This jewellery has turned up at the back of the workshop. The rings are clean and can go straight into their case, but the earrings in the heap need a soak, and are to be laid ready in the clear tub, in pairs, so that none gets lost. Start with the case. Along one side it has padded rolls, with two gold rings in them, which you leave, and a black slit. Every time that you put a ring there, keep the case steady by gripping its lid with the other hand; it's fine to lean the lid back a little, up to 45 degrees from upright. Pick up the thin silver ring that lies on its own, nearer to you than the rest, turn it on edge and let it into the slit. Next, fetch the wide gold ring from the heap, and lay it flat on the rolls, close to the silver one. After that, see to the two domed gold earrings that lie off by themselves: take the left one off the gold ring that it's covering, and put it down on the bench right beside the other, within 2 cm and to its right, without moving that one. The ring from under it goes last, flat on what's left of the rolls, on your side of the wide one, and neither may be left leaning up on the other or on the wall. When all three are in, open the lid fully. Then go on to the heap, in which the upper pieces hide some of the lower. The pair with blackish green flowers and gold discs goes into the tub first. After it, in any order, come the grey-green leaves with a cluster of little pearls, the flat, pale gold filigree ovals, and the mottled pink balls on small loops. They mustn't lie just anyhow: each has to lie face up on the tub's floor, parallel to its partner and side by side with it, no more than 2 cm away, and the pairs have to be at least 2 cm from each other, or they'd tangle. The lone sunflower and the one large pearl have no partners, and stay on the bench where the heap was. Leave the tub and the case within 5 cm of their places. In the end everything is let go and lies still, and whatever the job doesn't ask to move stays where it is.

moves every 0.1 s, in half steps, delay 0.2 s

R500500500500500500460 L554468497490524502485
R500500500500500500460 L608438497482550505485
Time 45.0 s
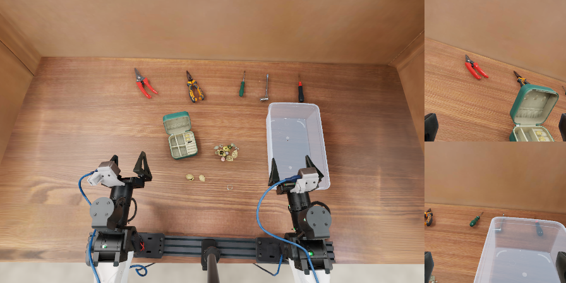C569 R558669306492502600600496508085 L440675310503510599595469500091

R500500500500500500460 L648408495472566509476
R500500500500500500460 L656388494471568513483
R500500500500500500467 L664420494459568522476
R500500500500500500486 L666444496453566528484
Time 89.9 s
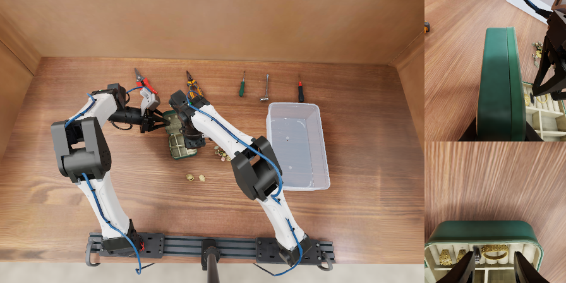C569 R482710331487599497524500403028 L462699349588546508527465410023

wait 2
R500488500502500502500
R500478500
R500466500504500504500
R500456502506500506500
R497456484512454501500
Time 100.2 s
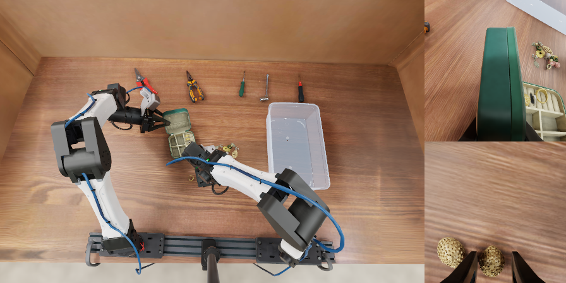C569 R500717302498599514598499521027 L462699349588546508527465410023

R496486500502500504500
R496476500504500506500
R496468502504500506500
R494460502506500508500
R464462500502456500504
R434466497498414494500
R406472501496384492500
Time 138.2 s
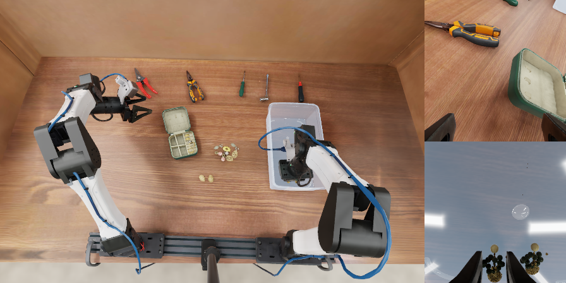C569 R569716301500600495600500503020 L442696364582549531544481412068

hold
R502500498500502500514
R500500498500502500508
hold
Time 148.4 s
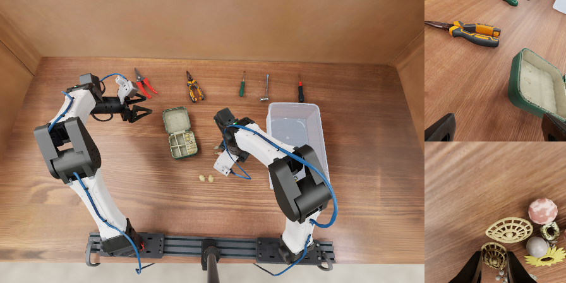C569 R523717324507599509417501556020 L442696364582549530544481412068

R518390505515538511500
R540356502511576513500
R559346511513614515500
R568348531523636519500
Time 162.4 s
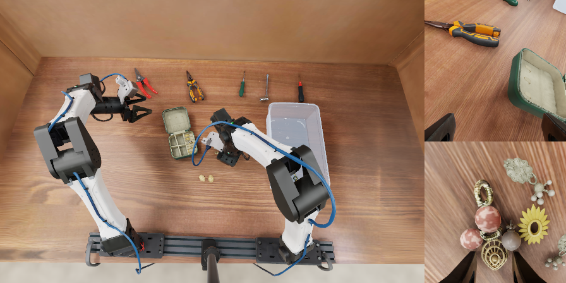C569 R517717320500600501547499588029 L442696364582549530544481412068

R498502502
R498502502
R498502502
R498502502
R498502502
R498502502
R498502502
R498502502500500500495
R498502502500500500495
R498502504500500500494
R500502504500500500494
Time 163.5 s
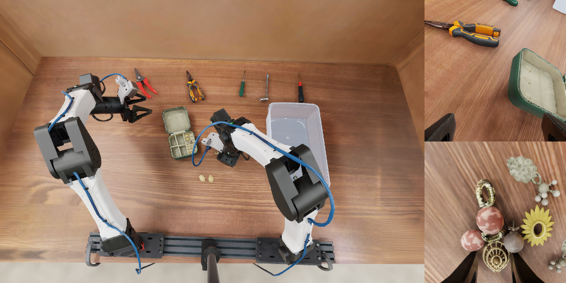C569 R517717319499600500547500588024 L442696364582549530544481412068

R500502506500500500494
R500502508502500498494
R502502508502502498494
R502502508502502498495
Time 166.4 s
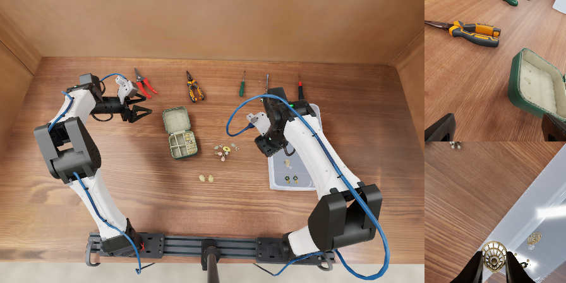C569 R553686319501600506588496547019 L442696364582549530544481412068

R613572480508560504500
R591594480506544504500
R555598485498526504500
R532600490490516506500
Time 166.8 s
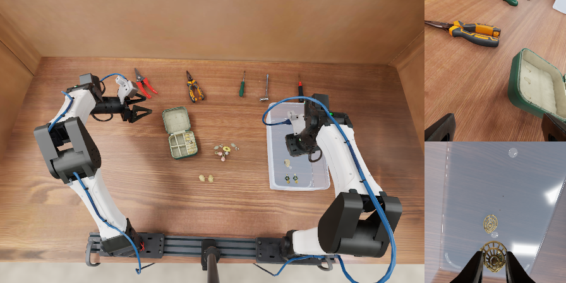C569 R575697319504599511599495513019 L442696364582549530544481412068

R510584492484508507500
R501562484484506507500
R497532488490506506500
R500518490494506506500
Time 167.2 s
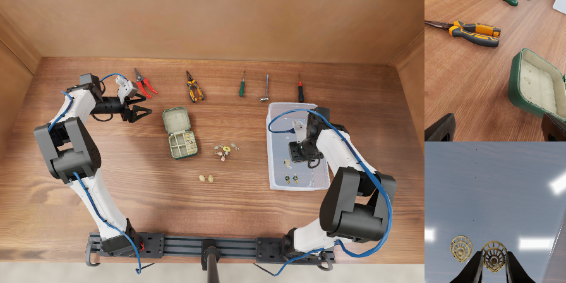C569 R578713318503600503600497508019 L442696364582549530544481412068

R500508492496506504500
R500500496500506504500
R500496498502506504500
R500496498502506504500
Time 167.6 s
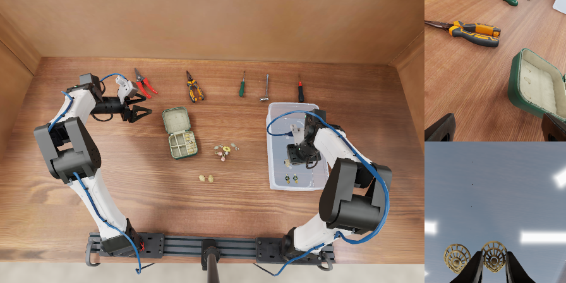C569 R578716317502600500600498508019 L442696364582549530544481412068

R500496496502506504500
R500496496500506504500
R498496498
R498494500
R496494500
R498494500
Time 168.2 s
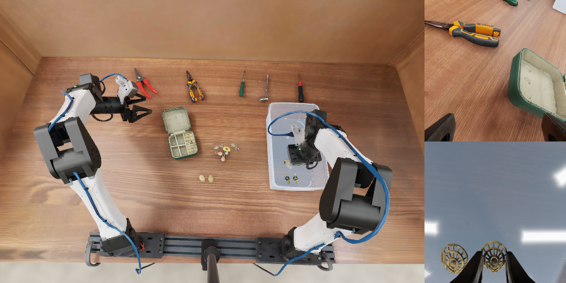C569 R579716316502600500600498506019 L442696364582549530544481412068

R498494500
R498494502
R498494502
R500494502
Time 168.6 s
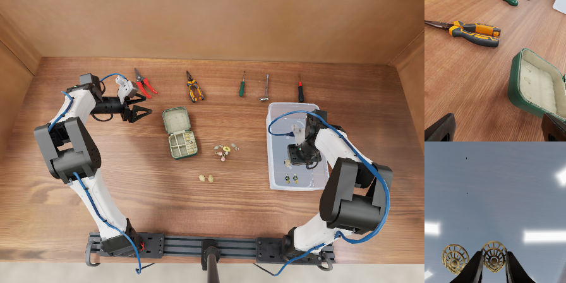C569 R578716316501600500600499505019 L442696364582549530544481412068

R500494502
R500494504
R500496504
R500496504
R500496504
R500496502
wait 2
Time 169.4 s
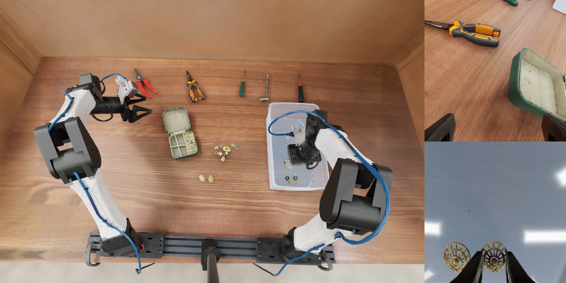C569 R578716316501600500600499505019 L442696364582549530544481412068

hold
hold
R500500502500498500514
R500500502502498500507
hold
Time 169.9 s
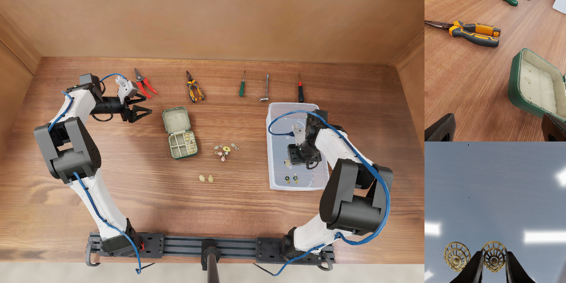C569 R578715316501600500600499505024 L442696364582549530544481412068

hold
hold
hold
hold
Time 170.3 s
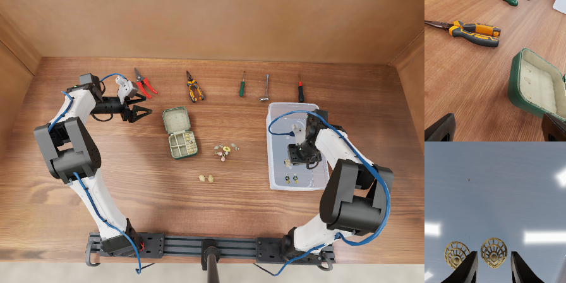C569 R578715316501600500600499505027 L442696364582549530544481412068

R500486500504500500500
R500470500506500498500
R500444498512500497500
R500428496516500495500
R486396501514494497500
R472374503508490500500
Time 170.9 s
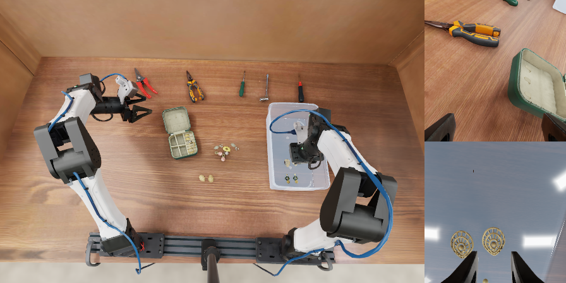C569 R578707316502600507600497505027 L442696364582549530544481412068

R435376521510468500500
R400386539516448501500
R365422533514428505500
R353450529512418507500
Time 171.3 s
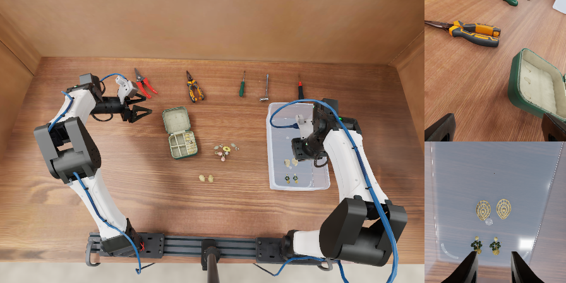C569 R567686316500599510597497523027 L442696364582549530544481412068

R345488526510416508500
R345514524510418506500
R347546523508424506500
R353572517502430504500
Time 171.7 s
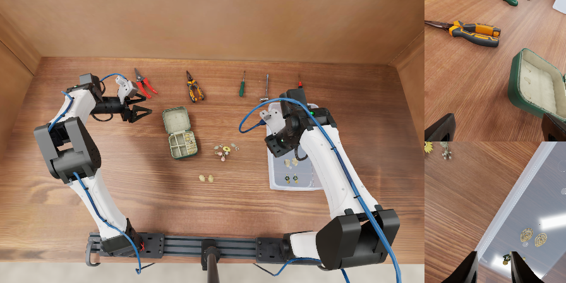C569 R545682320492598517581497559027 L442696364582549530544481412068

R358592509498432502500
R364604501496430500500
R388606493494438498500
R407602488494446498500
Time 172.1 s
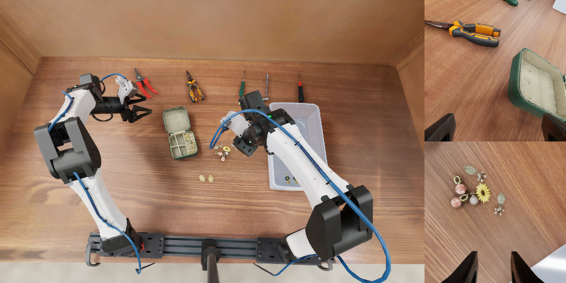C569 R517693325480596519550493586027 L442696364582549530544481412068

R445588487492464496500
R471580483490476494500
R489566485488488495500
R495558484488494495500
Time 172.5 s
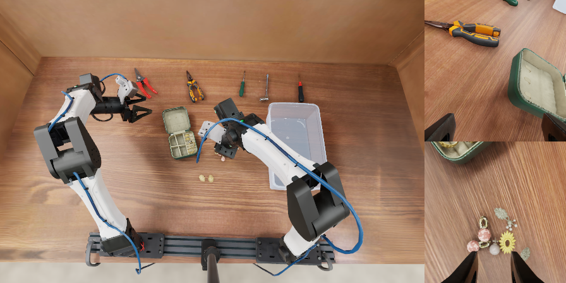C569 R508703326477596515534493594027 L442696364582549530544481412068

R497548484490496496500
R497540486490496496500
R497536486490496496500
R497536486492496496500
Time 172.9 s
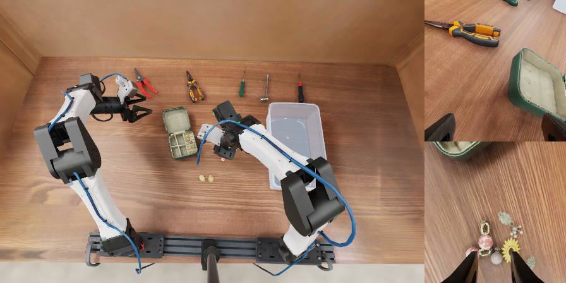C569 R508705326477596514533494594026 L442696364582549530544481412068

R497534486492498496500
R497534486492498496500
R497528488492498496500
R498518492494498498500
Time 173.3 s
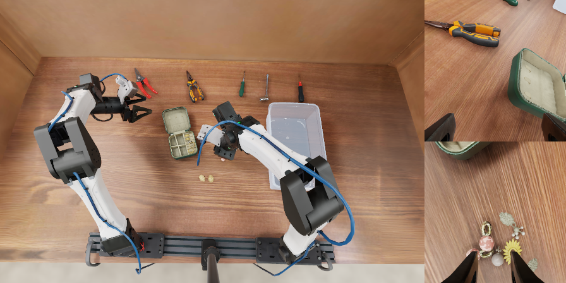C569 R508707325478597513532495594026 L442696364582549530544481412068

R498506496
hold
hold
hold
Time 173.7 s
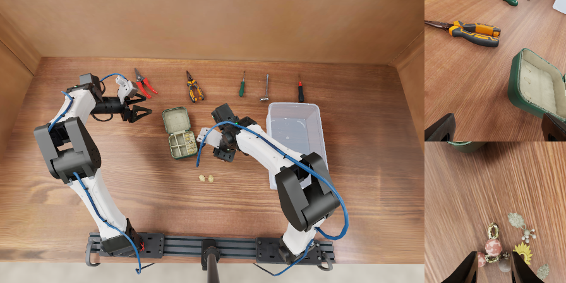C569 R508709324479597510532497595026 L442696364582549530544481412068

R500510500
R500520500498500498500
R500526498496500496500
R500528498496500496500
R500522500
R500516502498500498500
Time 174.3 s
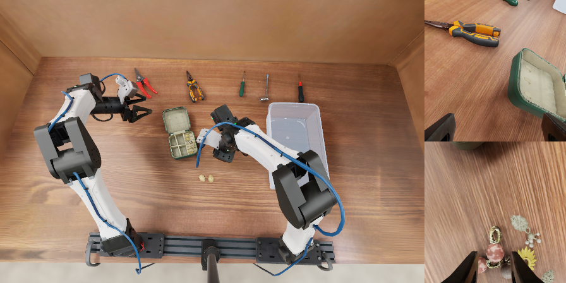C569 R508713323480598508531499595026 L442696364582549530544481412068

R502514500
R502512502
R500504502
R500500504
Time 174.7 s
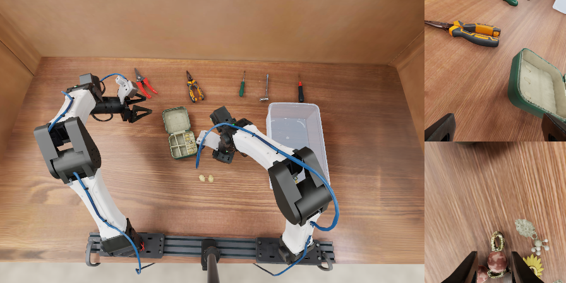C569 R508715323480598507531500595026 L442696364582549530544481412068

R500500504
hold
R500500504
R500500504
hold
R500500502500500498495
R500500502500500498495
R500500504502500500494
R500496504502500500494
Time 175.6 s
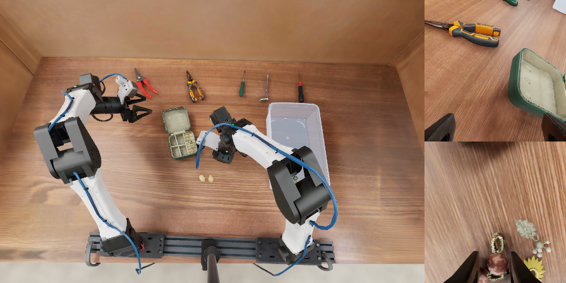C569 R508716323481598506531500595022 L442696364582549530544481412068

R500496504502500500494
R500496502502500500494
R500496502502500500494
R500496502502502500495
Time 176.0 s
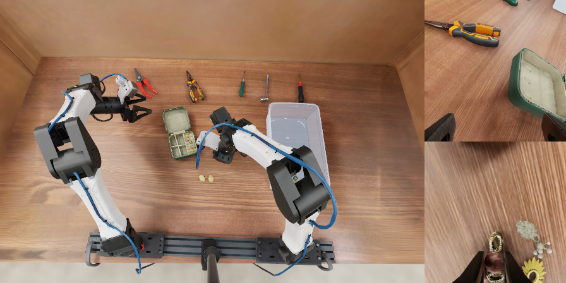C569 R508716323480598506531500595014 L442696364582549530544481412068

R500496502
R500496502
R500496502
R500496502502500500507
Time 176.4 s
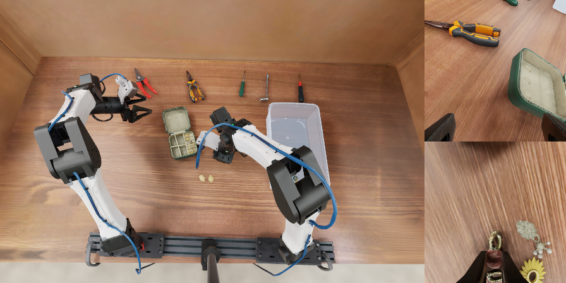C569 R508716323481598506531500595013 L442696364582549530544481412068

R500496502
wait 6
R498490502
R496482502504500502500
R494468504506500504500
R494456504508500506500
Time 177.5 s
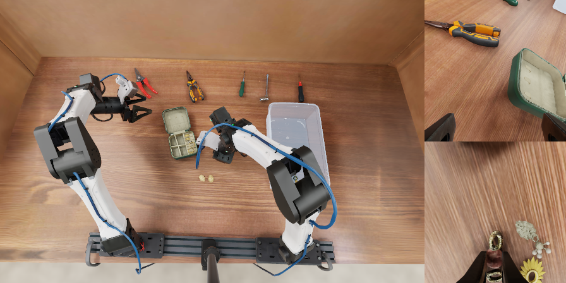C569 R508716324481598507531499595013 L442696364582549530544480412068

R496448504510500508500
R498446502508500506500
R532426506506518506500
R567406515506534508500
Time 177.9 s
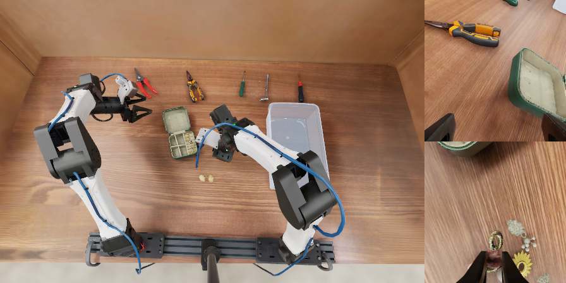C569 R507708324478597512531495595013 L442696364582549530544480412068

R598394535508550510500
R618398548511560511500
R627416550509562512500
R629424552509564514500
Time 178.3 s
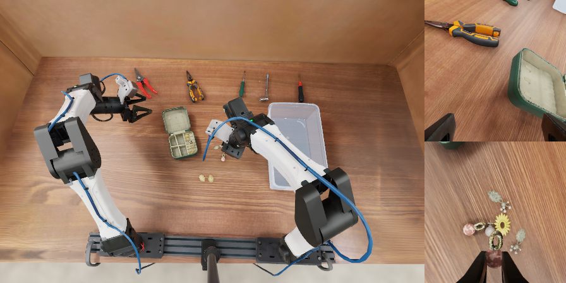C569 R520695327478596520548493587013 L442696364582549530544480412068

R635434552511566513500
R639440549513568513500
R640464545515574515500
R642482547517580517500
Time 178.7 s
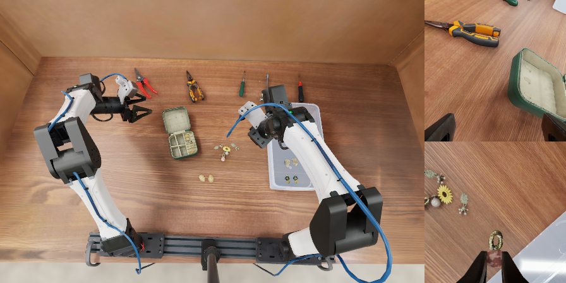C569 R546685335484593533578492562013 L442696364582549530544480412068

R636522539515584517500
R631564524509586520500
R611606511503570518500
R596630505497554514500
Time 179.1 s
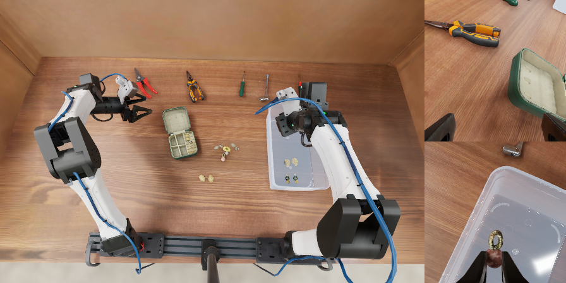C569 R565685344493586551595491529013 L442696364582549530544480412068

R562646497485532513500
R536646490476520509500
R515612485476512507500
R511586481480508507500
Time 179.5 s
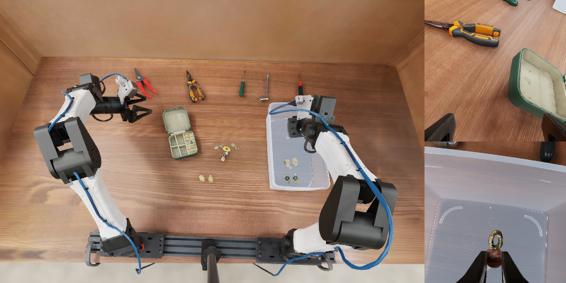C569 R576702347499585553600496509013 L442696364582549530544480412068

R511562481484508505500
R511554481486506505500
R511544481486506505500
R511538483488506505500
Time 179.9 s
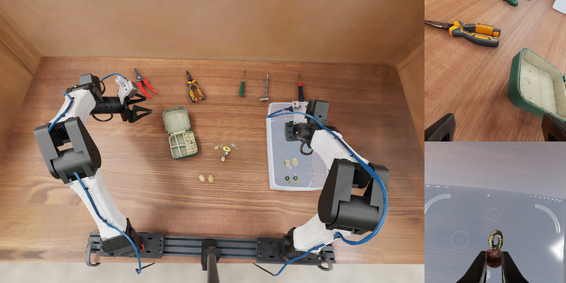C569 R576710347499588548600497508013 L442696364582549530544480412068

R511534483490506504500
R511532483490506502500
R511532483490506502500
R509532484490506504500
R509528486492506502500
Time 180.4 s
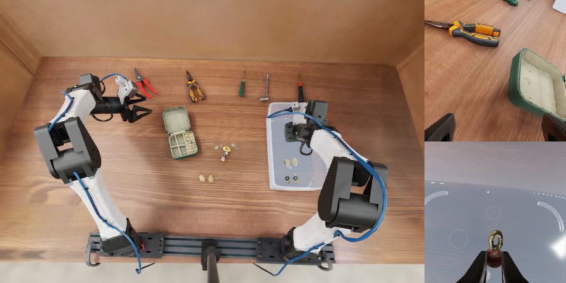C569 R576711347498588547600498508013 L442696364582549530544480412068

R504518490494504502500
R502506496
hold
hold
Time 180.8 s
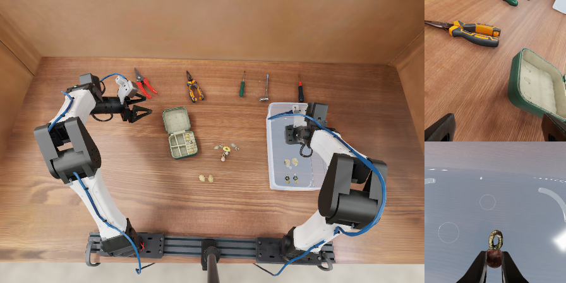C569 R577714345498590544600499505013 L442696364582549530544480412068

hold
hold
hold
hold
hold
